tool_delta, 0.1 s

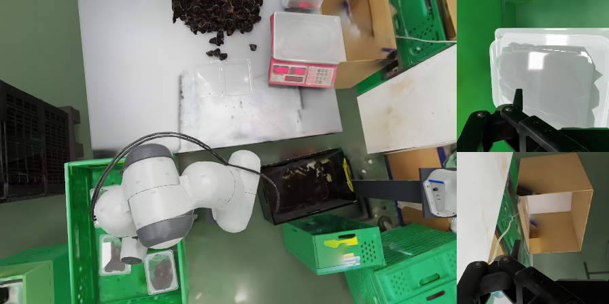R 1059 769 323, -1 89 46, -100 -1 -1, 88. L -237 1176 -46, 0 76 66, 8 65 -75, 87. Camera 1165, 9 99 10, 100 -9 0

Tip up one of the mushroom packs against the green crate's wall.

L507484508498501499501
